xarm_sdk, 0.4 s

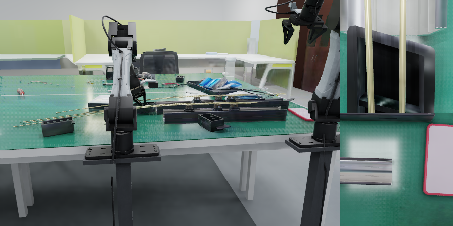R 270 -351 319, 48 -1 -88, 0 -100 1, 98. L 466 227 39, -2 -39 -92, -100 1 2, 38. Camera -760 284 344, 95 -14 -27, -14 -99 0
right.set_servo_cartesian([269.9, -350.7, 319.3, 179.2, -28.5, 0.2])
right.set_gripper_position(850)
left.set_servo_cartesian([466.5, 227.1, 38.8, 179.0, -22.9, -90.0])
left.set_gripper_position(332)

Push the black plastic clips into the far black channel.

right.set_servo_cartesian([270.0, -350.6, 319.5, 179.3, -28.5, 0.2])
left.set_servo_cartesian([467.2, 190.3, 38.0, 179.3, -22.6, -90.5])
left.set_gripper_position(0)
